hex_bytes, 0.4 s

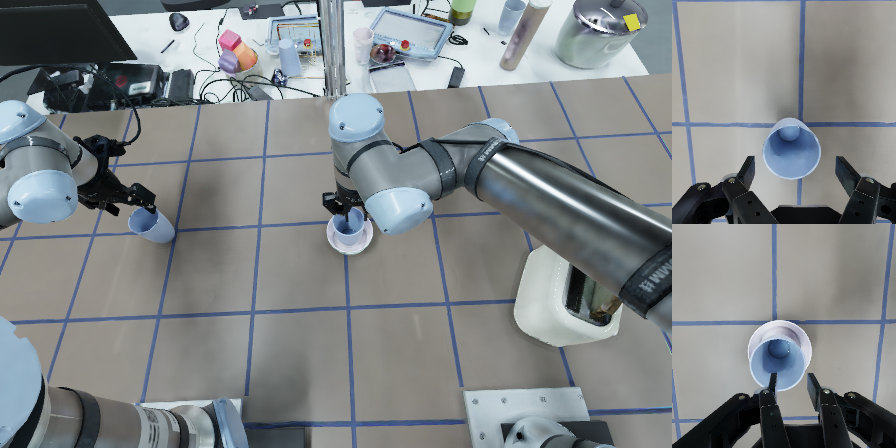R 14 638 311, 1 100 0, 100 -1 4, 38. L -520 659 344, 0 100 0, 100 0 4, 88. Camera 799, -5 91 41, 100 5 0

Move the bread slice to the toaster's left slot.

7FC7FD7FE80080080091E800800800800800800005
